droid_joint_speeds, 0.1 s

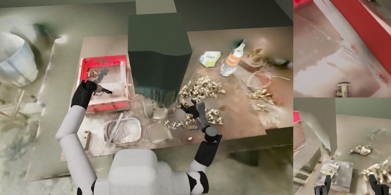R joints -5 11 34 -126 -1 47 51, 461 -319 222, 92 27 -28, 29 -96 2, 70. L joints -88 31 98 -43 -69 50 -31, 670 252 110, 39 -23 -89, -51 -86 0, 46. Camera 14 -29 1134, 49 -2 -87, -6 -100 -1

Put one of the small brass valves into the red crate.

[0.00, 0.00, 0.00, 0.00, 0.00, 0.00, 0.00, 0.00, -0.37, 0.47, -0.09, -0.71, -0.07, 0.44, 0.10, 0.33]
